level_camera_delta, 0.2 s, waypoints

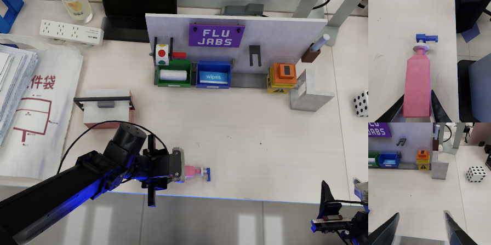R 301 551 57, -6 50 86, 100 2 5, 61. L -18 735 110, 70 71 1, 3 -1 -100, 26. Camera 759, 1 95 31, 100 -1 0

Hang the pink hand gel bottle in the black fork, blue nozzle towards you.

R430490528506502538497 L501433512501497487488
